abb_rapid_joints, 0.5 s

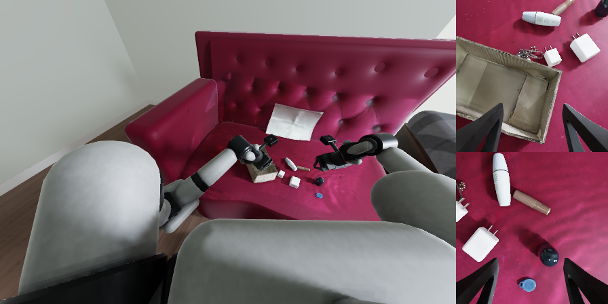R joints 8 63 16 -124 63 73 3, 463 -369 138, 40 3 -92, 19 -98 5, 62. L joints -13 16 -43 -119 7 67 -18, 478 -103 147, 33 -58 -74, -86 -51 1, 57. Torso joints 360. Base. Camera 65 62 634, 69 1 -72, 2 -100 0
T_ROB_R: MoveAbsJ [8.3,63.4,15.7,-123.6,62.8,73.0,3.1], vmax, fine, tool0;
T_ROB_R: g_MoveTo 61.9;
T_ROB_L: MoveAbsJ [-13.1,16.5,-43.4,-119.0,7.3,66.9,-17.9], vmax, fine, tool0;
T_ROB_L: g_MoveTo 56.9;
Set_torso [360.0];
Set_base [0.0,0.0,0.0];

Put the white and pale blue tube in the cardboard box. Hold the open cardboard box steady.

T_ROB_R: MoveAbsJ [-6.2,56.2,-2.9,-113.4,51.7,71.0,2.7], vmax, fine, tool0;
T_ROB_R: g_MoveTo 50.3;
T_ROB_L: MoveAbsJ [-15.8,20.2,-45.8,-116.7,6.7,59.0,-24.5], vmax, fine, tool0;
T_ROB_L: g_MoveTo 43.5;
